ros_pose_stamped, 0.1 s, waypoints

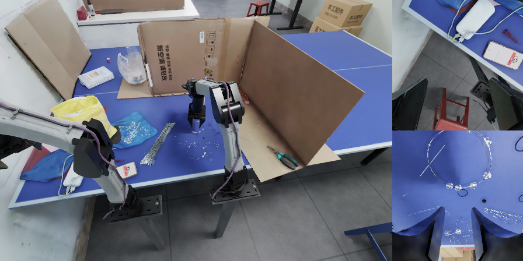R 376 -107 64, 12 3 -99, -24 -97 -6, 38. L 97 476 330, 45 31 -84, 57 -82 1, 87. Camera -306 14 793, 66 -12 -75, -18 -98 0
right_pose: {position: {x: 0.3760, y: -0.1072, z: 0.0635}, orientation: {x: -0.991, y: 0.122, z: -0.057, w: 0.024}}
right_gripper: {position: 0.0376}
left_pose: {position: {x: 0.0973, y: 0.4758, z: 0.3301}, orientation: {x: -0.915, y: -0.287, z: -0.273, w: 0.082}}
left_gripper: {position: 0.0870}

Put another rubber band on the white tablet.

right_pose: {position: {x: 0.3727, y: -0.1068, z: 0.0453}, orientation: {x: -0.990, y: 0.128, z: -0.053, w: 0.024}}
right_gripper: {position: 0.0368}
left_pose: {position: {x: 0.0976, y: 0.4748, z: 0.3300}, orientation: {x: -0.916, y: -0.285, z: -0.270, w: 0.081}}
